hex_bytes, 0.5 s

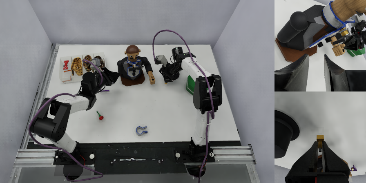R 200 903 608, -43 88 20, -45 -2 -89, 8. L -94 802 574, 53 10 84, 67 -65 -35, 27. Camera 962, 2 87 50, 100 -3 0

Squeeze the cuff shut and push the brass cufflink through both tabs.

7FD8018028037F47F8FFF800800800800800800B20
